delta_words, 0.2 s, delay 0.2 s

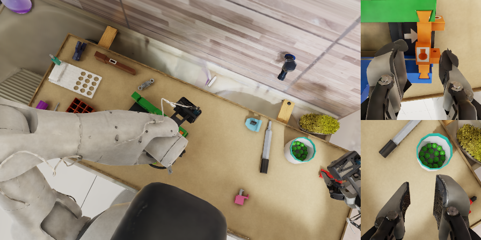R 382 852 46, -35 75 55, 83 -2 55, 26. L -25 952 133, 8 99 12, 78 1 -62, 33. Camera 1060, 0 98 21, 100 0 0

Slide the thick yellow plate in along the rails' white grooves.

R right 0 tipaway 0 open 1 L left 37 up 60 away 32 tipaway 2 ccw 3 open 2
